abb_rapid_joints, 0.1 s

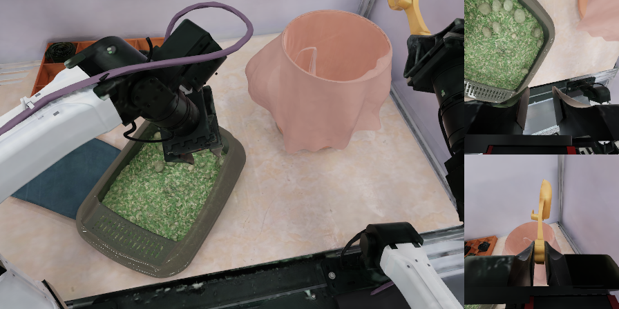R joints -7 28 50 -16 6 8, 236 -349 384, 97 -22 9, -20 -96 -18, 15. L joints -56 96 99 -68 -7 -54, 207 -5 224, 33 -27 -90, -6 -96 27, 42. Camera -113 4 716, 52 -10 -85, -19 -98 0
T_ROB_R: MoveAbsJ [-6.6,27.6,50.1,-16.3,6.1,8.3], vmax, fine, tool0;
T_ROB_R: g_MoveTo 15.5;
T_ROB_L: MoveAbsJ [-56.1,96.1,98.8,-68.3,-6.9,-53.7], vmax, fine, tool0;
T_ROB_L: g_MoveTo 42.1;

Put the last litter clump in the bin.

T_ROB_R: g_MoveTo 0.0;
T_ROB_L: MoveAbsJ [-49.9,100.2,98.4,-76.2,4.4,-70.9], vmax, fine, tool0;
